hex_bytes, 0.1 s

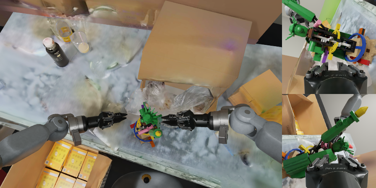R 96 882 209, -94 34 9, -26 -85 46, 24. L -75 984 249, 92 30 24, -20 91 -38, 25. Camera 1158, 0 94 34, 100 0 0

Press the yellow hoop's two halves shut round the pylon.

80A76D80776E817752C317FD82081C88685C8A8C3E
